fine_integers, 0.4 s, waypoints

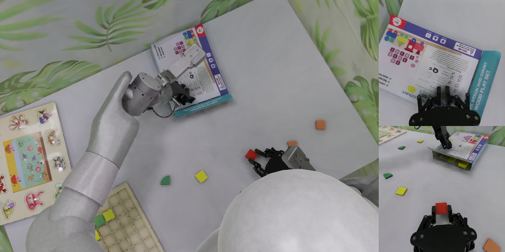R 218 -156 48, 78 44 -45, 49 -87 -1, 24. L 476 -65 51, 17 -49 -85, -95 -32 -1, 9. Camera 120 92 1124, 23 -11 -97, -44 -90 0
21751,-15648,4801,-23925,-6115,-14615,2429,47633,-6496,5055,22364,-16156,6339,862

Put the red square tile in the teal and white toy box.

29135,-10119,5376,-23647,-6619,-14582,1342,47187,-5965,4076,22552,-16142,6016,981
